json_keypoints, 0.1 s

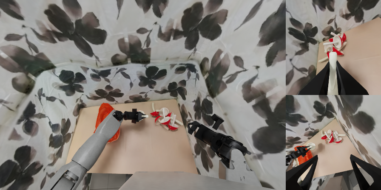R 318 -224 392, 57 8 -82, -39 -85 -36, 89. L 468 49 196, 16 -87 -47, -92 5 -40, 16. Base. Head 0 58. Camera 162 59 978, 54 0 -84, 0 -100 0
{"right": {"points": [249.3, -233.9, 490.1, 339.1, -177.8, 411.7, 296.8, -270.5, 372.7]}, "left": {"points": [448.8, 153.0, 252.4, 451.3, 49.8, 188.6, 484.2, 48.1, 202.8]}, "base": [0.0, 0.0, 0.000], "head": [0.000, 1.007]}

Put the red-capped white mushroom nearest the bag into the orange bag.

{"right": {"points": [249.1, -233.7, 490.1, 339.1, -177.8, 411.7, 296.8, -270.5, 372.8]}, "left": {"points": [456.7, 182.2, 263.8, 464.1, 80.2, 200.2, 482.5, 78.7, 207.8]}, "base": [-0.1, 0.2, 0.000]}
